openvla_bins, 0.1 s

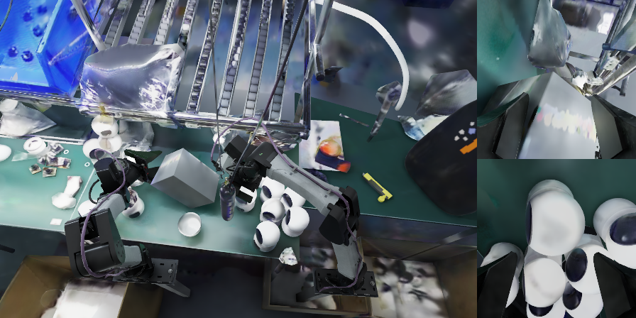R 36 101 922, -25 37 89, 39 -81 44, 86. L -294 6 970, 45 -57 69, 6 -75 -66, 72. Camera 983, 1 -53 -85

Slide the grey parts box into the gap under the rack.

118 123 125 132 119 134 136 128 128 128 128 128 128 207
